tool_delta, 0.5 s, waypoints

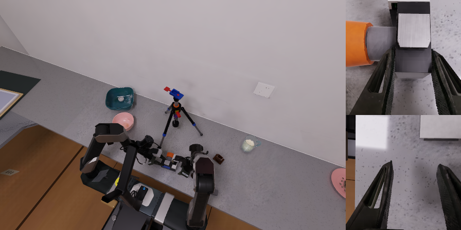R 52 1078 379, -45 89 9, 35 8 94, 40. L -57 1096 436, 78 57 -27, -33 0 -94, 32. Camera 1152, 0 81 59, 100 0 0

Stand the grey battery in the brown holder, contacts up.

R447482491498458502501 L498500500500501500520
